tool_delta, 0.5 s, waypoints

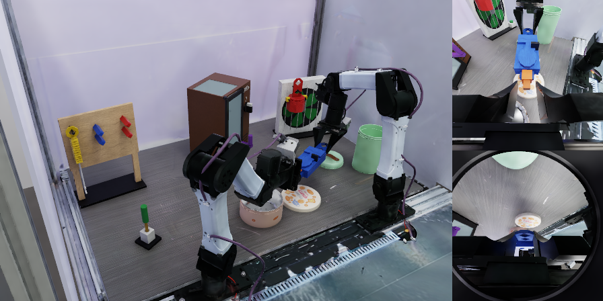R 341 725 1200, -15 97 -19, 80 1 -60, 38. L 210 718 1029, 59 16 80, 81 -1 -59, 38. Camera 853, 0 52 85, 100 0 0

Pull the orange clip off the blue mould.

R500500500500500500462 L499500500500500500462
